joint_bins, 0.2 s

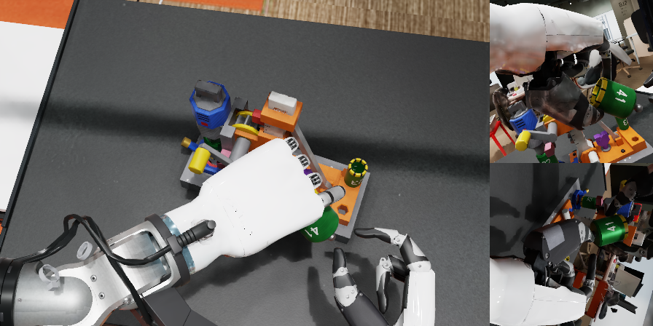R joints -5 -49 56 8 11 -42 -58, 283 -112 168, 64 77 3, 74 -62 25, 22, tips 10 86 182, 0 123 182, -11 82 116, -28 85 117, -46 87 119. L joints -60 50 -75 -31 39 32 -8, 308 -64 183, 39 -36 -85, -42 75 -51, 39, tips 6 -73 186, -4 -131 182, -16 -84 118, -33 -83 117, -51 -87 118. Camera 93 -33 765, 40 6 -91, 14 -99 0

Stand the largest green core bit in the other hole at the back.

130 125 128 125 128 127 127 80 128 128 128 128 128 128 128 128 128 128 128 128 128 128 128 128 128 128 128 128 128 128 0 128 128 128 128 128 128 128 128 128 128 128 128 128 128 128
